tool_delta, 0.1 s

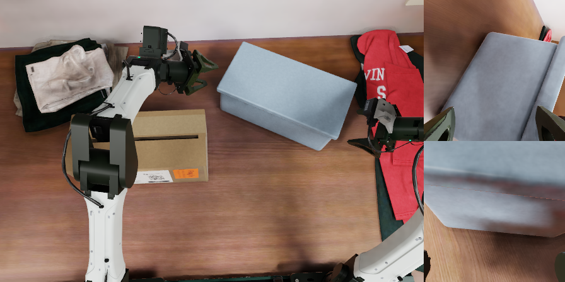R 365 707 322, -67 66 34, 38 -9 92, 85. L -23 698 486, 79 54 29, 48 -84 27, 64. Camera 798, -2 93 38, 100 2 0

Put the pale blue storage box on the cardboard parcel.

R502514504498506496501 L493486525494493455501
